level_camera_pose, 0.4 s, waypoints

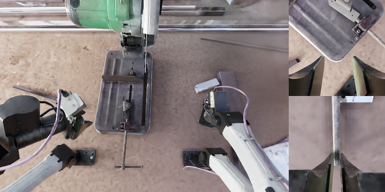R 286 709 119, 14 94 29, 95 -5 -32, 10. L -207 489 93, 58 66 48, 64 0 -77, 45. Camera 738, -1 94 33, 100 1 0
R572677280514594529595495468010 L448622273558566548564500423045

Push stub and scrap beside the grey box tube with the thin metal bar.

R582677276510595529595500468000
